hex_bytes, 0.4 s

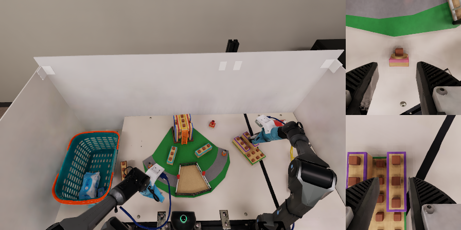R 421 825 505, -24 88 42, 88 1 48, 37. L -109 843 234, 7 99 11, 81 0 -58, 48. Camera 905, -1 78 63, 100 1 0

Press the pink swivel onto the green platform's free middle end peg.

80380F7F98008008009A8800800800800800800772
